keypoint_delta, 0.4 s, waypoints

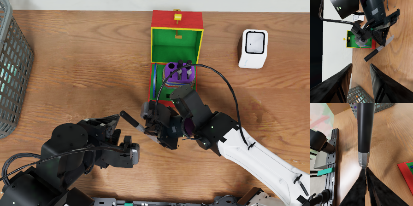R -25 728 182, -77 64 3, 21 21 96, 5. L -97 591 165, 44 58 68, 0 76 -65, 39. Camera 893, -1 94 35, 100 1 0

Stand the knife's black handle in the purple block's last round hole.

R511523470493450617503438603 L504485528589445458523503486
